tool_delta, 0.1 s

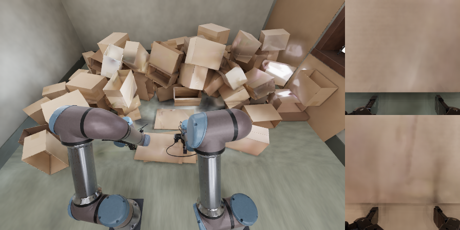R 74 1028 555, 0 100 0, 10 0 99, 87. L -331 1032 593, -1 100 0, -11 0 -99, 88. Camera 1046, -2 75 66, 100 3 0

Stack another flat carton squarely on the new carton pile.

R500498510501500500499 L501499509500500500500
